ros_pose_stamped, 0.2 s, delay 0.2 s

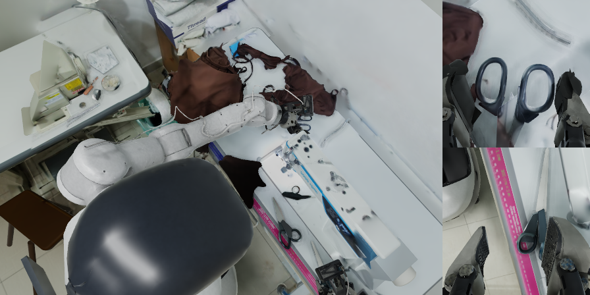R 356 -302 134, 12 52 -84, 97 -24 0, 50. L 676 144 79, 73 -45 -51, -57 -82 -10, 72. Camera 128 -78 1167, 20 28 -94, 82 -58 0
right_pose: {position: {x: 0.3564, y: -0.3022, z: 0.1340}, orientation: {x: -0.756, y: -0.592, z: -0.218, w: 0.173}}
right_gripper: {position: 0.0500}
left_pose: {position: {x: 0.6756, y: 0.1436, z: 0.0790}, orientation: {x: 0.822, y: -0.285, z: 0.482, w: 0.105}}
left_gripper: {position: 0.0723}

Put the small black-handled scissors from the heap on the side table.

right_pose: {position: {x: 0.3563, y: -0.3022, z: 0.1340}, orientation: {x: -0.756, y: -0.592, z: -0.218, w: 0.173}}
right_gripper: {position: 0.0504}
left_pose: {position: {x: 0.6479, y: 0.1836, z: 0.1446}, orientation: {x: 0.831, y: -0.250, z: 0.488, w: 0.087}}
left_gripper: {position: 0.0498}
